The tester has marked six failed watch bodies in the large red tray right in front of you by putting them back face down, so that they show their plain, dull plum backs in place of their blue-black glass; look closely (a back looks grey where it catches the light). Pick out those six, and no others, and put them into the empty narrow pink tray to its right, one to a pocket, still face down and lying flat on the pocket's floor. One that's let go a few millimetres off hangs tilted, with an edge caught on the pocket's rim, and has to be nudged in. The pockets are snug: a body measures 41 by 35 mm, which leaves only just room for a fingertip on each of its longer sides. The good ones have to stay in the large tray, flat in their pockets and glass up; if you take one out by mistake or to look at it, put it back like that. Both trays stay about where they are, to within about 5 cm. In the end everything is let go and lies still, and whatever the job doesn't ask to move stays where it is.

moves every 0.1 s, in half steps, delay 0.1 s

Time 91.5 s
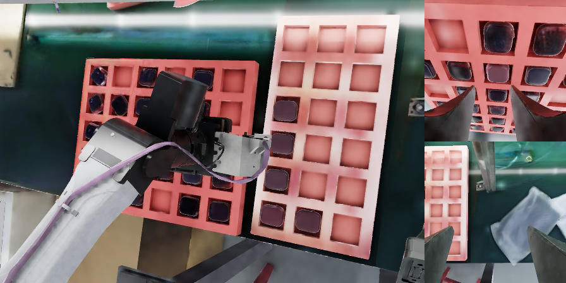C566 R522608238512557581599501484087 L426664260504600508488508401041

L470524502
L474524500496504504500
L476526496
L478526496496500502500
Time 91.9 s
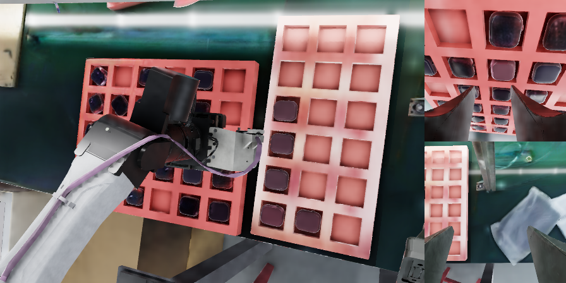C566 R522608238512557581599501484087 L423666262504600508488509401041

L478528496
L479524493
L483520489
L487516489
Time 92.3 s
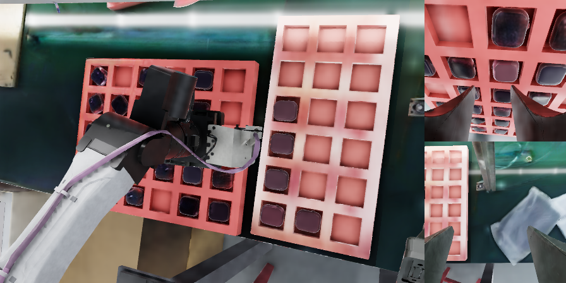C566 R522608238512557581599501484087 L422667263503600508489509401041

L487514489
L487514491
L487514491
L491510493
L496506494
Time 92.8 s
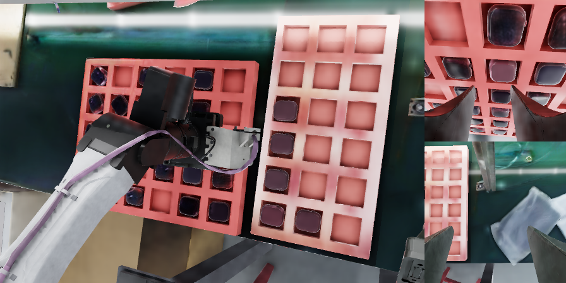C566 R522608238512557581599501484087 L421669262503600507488508401041

L500504496
hold
hold
hold
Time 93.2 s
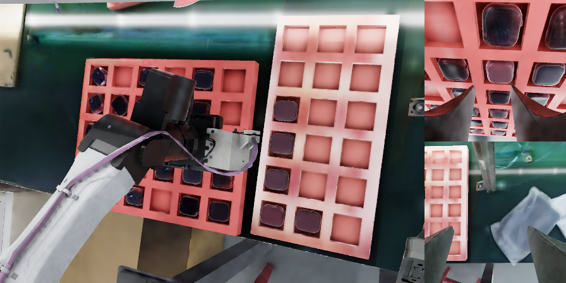C566 R522608238512557581599501484087 L420669262502600507488507401041

hold
L500504498498496500495
L500510496496496500495
L500510496
L500514496494496500500
L500516496494496500500
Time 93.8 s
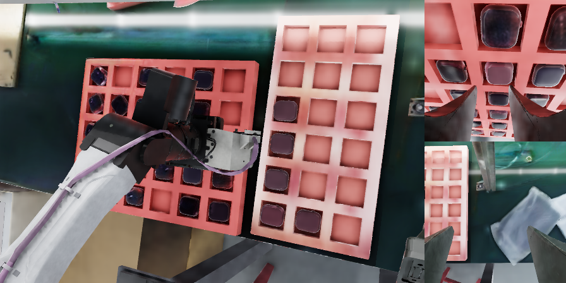C566 R522608238512557581599501484087 L420670261502600505488506401037

L500516496494496500500
L500510496
L502504498
hold
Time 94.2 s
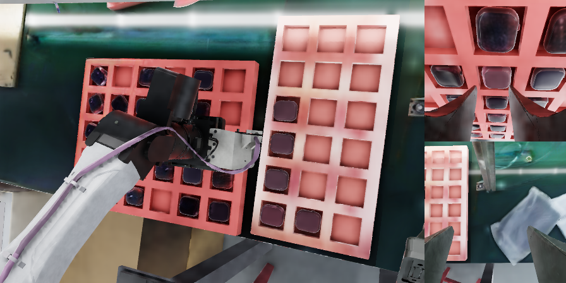C566 R522608238512557581599501484087 L420672261501600503488503401037

hold
hold
hold
hold
hold
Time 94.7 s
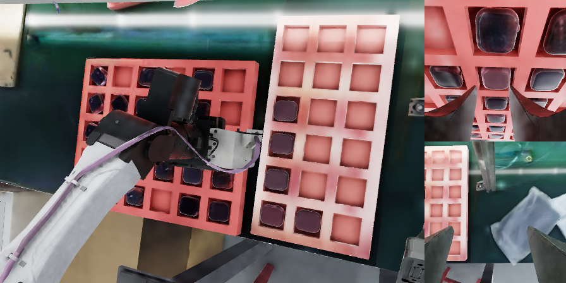C566 R522608238512557581599501484087 L420673261501600503489503401037

hold
L500506500498500500500
L500510498496500502500
L498510498
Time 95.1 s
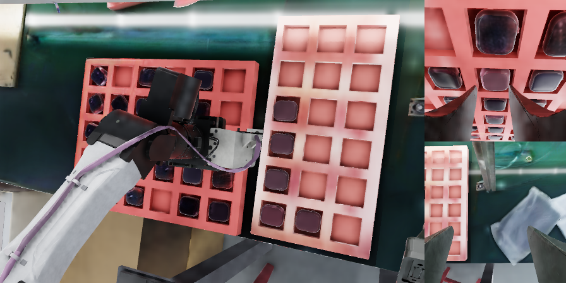C566 R522608238512557581599501484087 L420673260501600502490502401037

L498510498496500502500
L498510498
L498514496496500502500
L498508498
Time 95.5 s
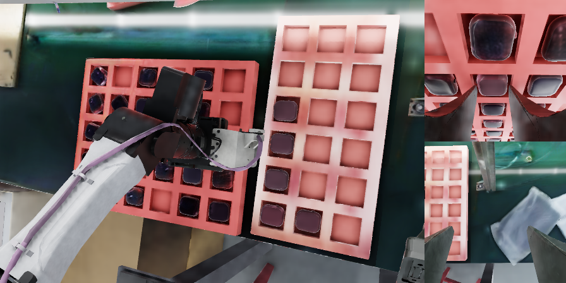C566 R522608238512557581599501484087 L420675260500600499490499401037

L498506498
L498506498
L500506498
L498506498
L498506498
L500504498
L500504498
L500504498
L498508498496502502500
L498512496496504502500
L500508496
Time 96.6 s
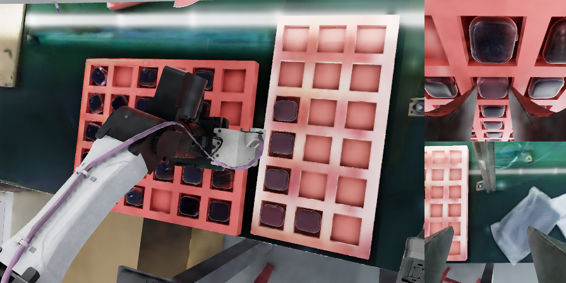C566 R522608238512557581599501484087 L420676260500600499490499401036

L498506496
L498506496
L498506496
L498506496
L498506496
L498506496
L498506496
L498506496496504502488
L498506496496504502488
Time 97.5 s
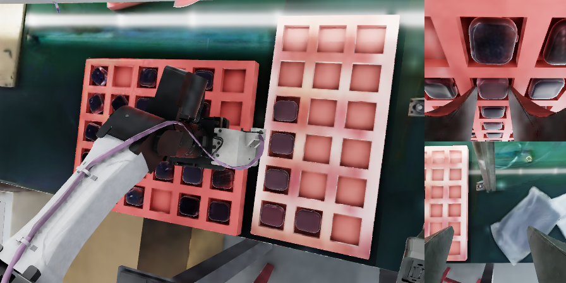C566 R522608238512557581599501484087 L420676260500600499490499401035

L498506498498504502490
L500504498498504502491
L498506498498504502491
L500500500500500500490
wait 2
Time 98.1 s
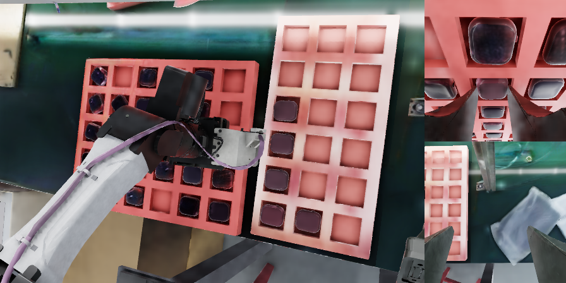C566 R522608238512557581599501484087 L420676260500600498490498401034

hold
L502478506508500497490
L505456514516500495490
L505440514516500495490
L505424514514500495490
L532420506514502495490
L562422504516502493490
L560434504516502493490
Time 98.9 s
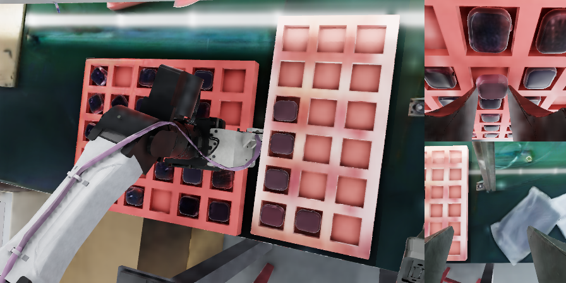C566 R522608238512557581599501484087 L420672259500600498491498400034

L572444495516502493490
L577452488514500493490
L577454488514500493490
L581456486511498491490
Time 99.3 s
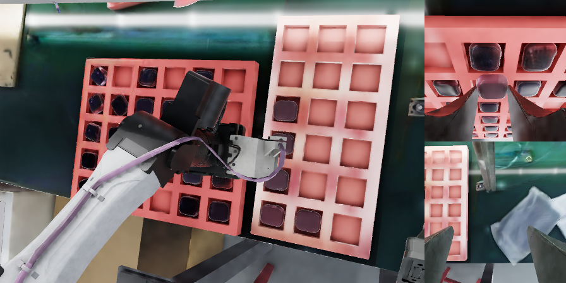C566 R522608238512557581599501484087 L431669256500600500489500401034

L583462484512498493490
L577466484510498493490
L581472480508498493490
L583478478506498496490
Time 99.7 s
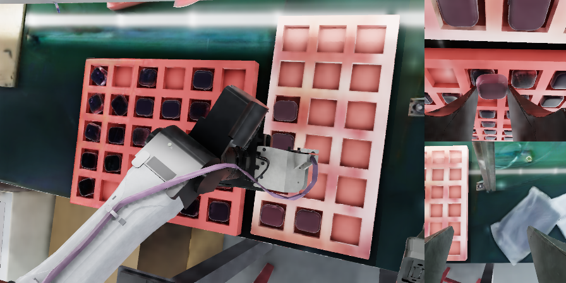C566 R522608238512557581599501484087 L442667252502600502488503401034

L577480480504498496490
L579480478504500496490
L583480478506498494490
L579480478506500494490
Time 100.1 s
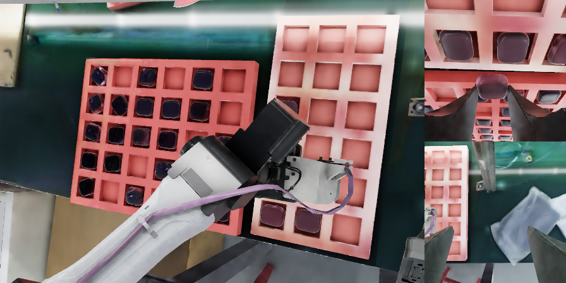C566 R522608238512557581599501484087 L454667248502600502488502401034

L577482478504500494490
L571482481504498494490
L567484481504498494490
L553482484504500494490
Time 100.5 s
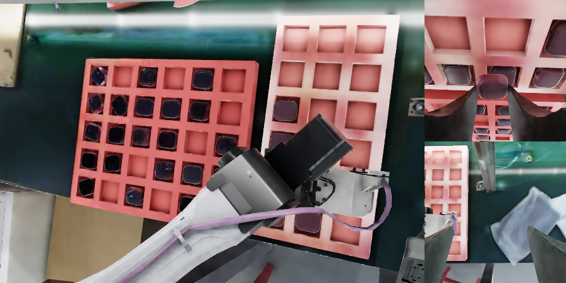C566 R522608238512557581599501484087 L464669245503600502488502401034

L545484489504500494490
L539486491504500494490
L537488491504502496490
L537488491504504494490
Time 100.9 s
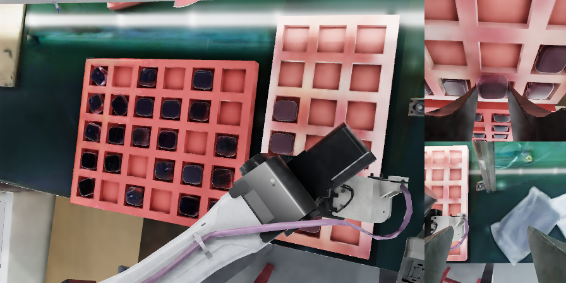C566 R522608238512557581599501484087 L469670243503600501490502401034

L536484493506504494490
L534484496506504494490
L534486498506506494490
L532490500506508494490
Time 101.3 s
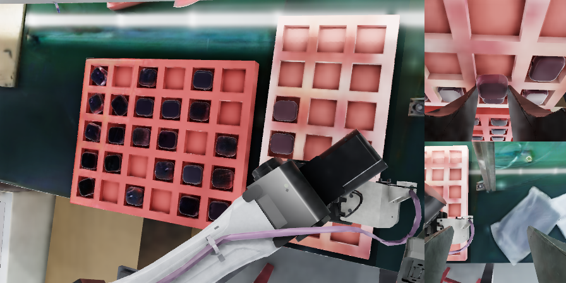C566 R522608238512557581599501484087 L471671241502600501489501401034

L528486500506506494490
L526482502507506491490
L524478504507506491490
L522478502505506492490
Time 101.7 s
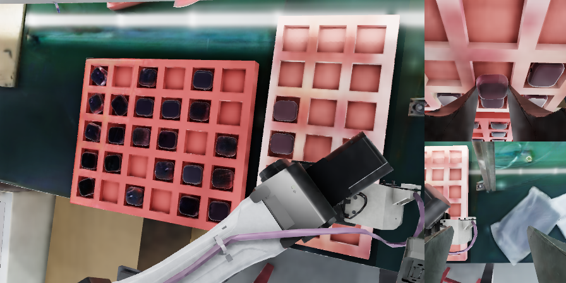C566 R522608238512557581599501484087 L472673241502600500488501401034

L520478501506506494490
L520478501506506494490
L520478503506504494490
L514480505506502494490
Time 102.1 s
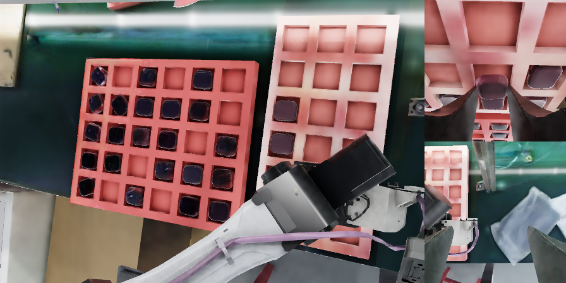C566 R522608238512557581599501484087 L473672240503600501487502401034

L506484506
L502488504
L502488504
L502488502
L502488502
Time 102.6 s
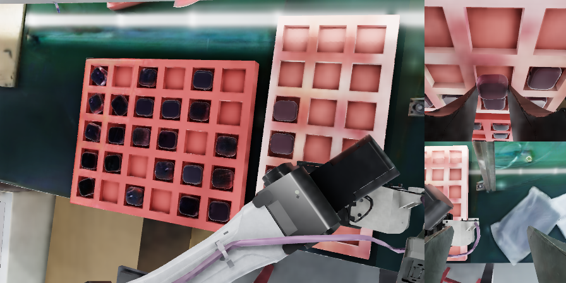C566 R522608238512557581599501484087 L475672240504600502487502401034

L502492502
hold
hold
hold
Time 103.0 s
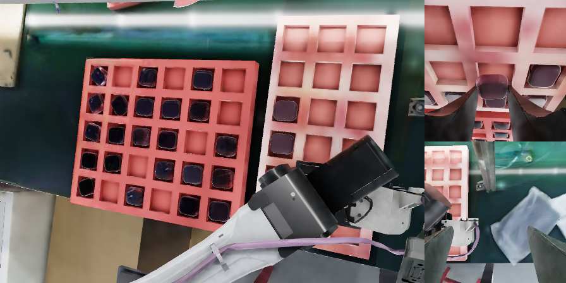C566 R522608238512557581599501484087 L475670241506600503487504401034

L496508500498502504490
L496514498
L496516498496502506490
L494522496496502506490
L494528496495500508490
L492534497493500511490
L492536497493502511490
L492536495493502511490
L490532495495500510490
L490530495495500510490
L490530495495500510490
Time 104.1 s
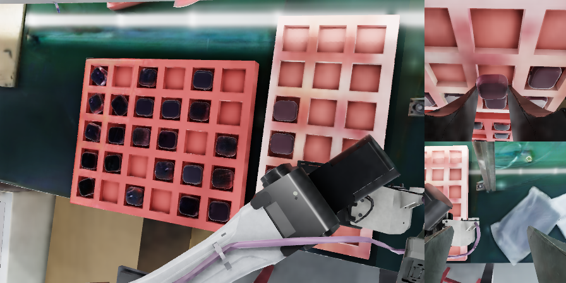C566 R522608238512557581599501484087 L475671241505600503487503401034

L492530495495500508490
L492526495495500508490
L494516496496500504490
L496508498
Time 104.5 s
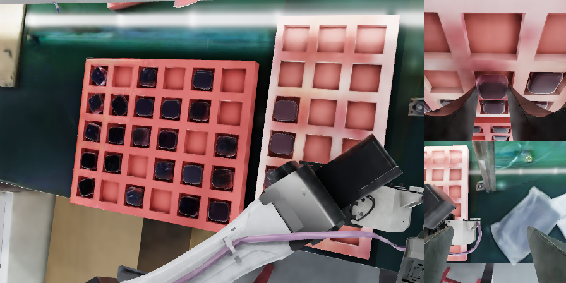C566 R522608238512557581599501484087 L475674240502600501487501401034

hold
L496502498
hold
hold
L496502500
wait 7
L498502498500500502514
L500500498500500502507
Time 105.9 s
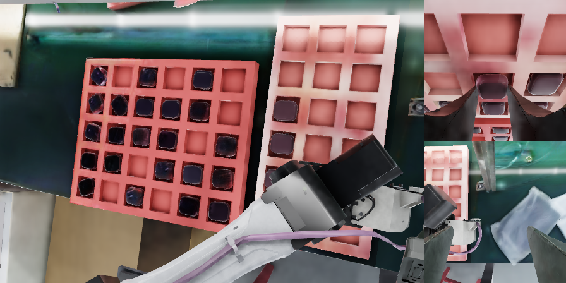C566 R522608238512557581599501484087 L474674240502600500486501401035

hold
hold
hold
hold
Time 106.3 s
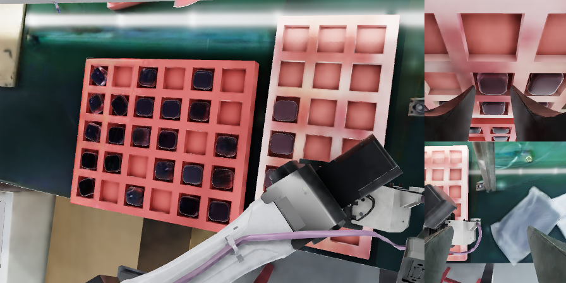C566 R522608238512557581599501484087 L474675240502600500486501401041

hold
L506476504504500494500
L511450507509500485500
L515434509511500481500
L515420509515500479500
L513402509513500481500
L509394507509500487500
L513398509507500487500
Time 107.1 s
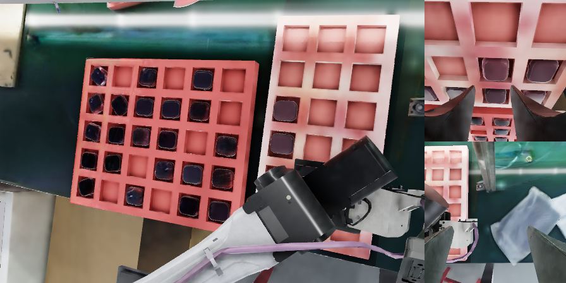C566 R522608238512557581599501484087 L474667240505600503486504401041

L519402513509500485500
L515426509509500485500
L513444509509500487500
L509456507507500489500
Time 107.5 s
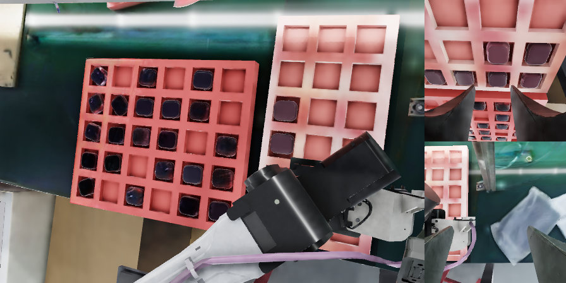C566 R522608238512557581599501484087 L475658241506600503486504401041

L509460507507500489500
L511462507507500489500
L508464505507500489500
L508466505507500489500
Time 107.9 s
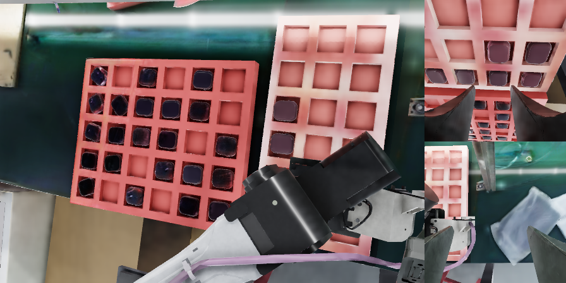C566 R522608238512557581599501484087 L476657241507600504486505401041

L506474504505500492500
L502488502
hold
L498504498
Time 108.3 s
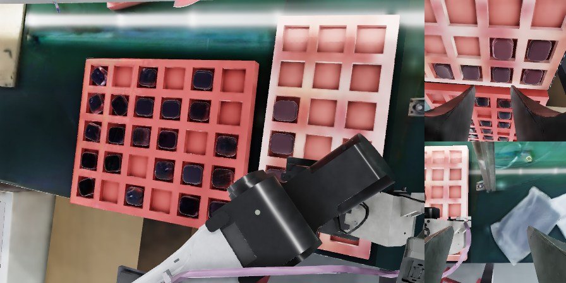C566 R522608238512557581599501484087 L476653242511599507487508401041

hold
hold
hold
L498504500
hold
hold
hold
L498504498
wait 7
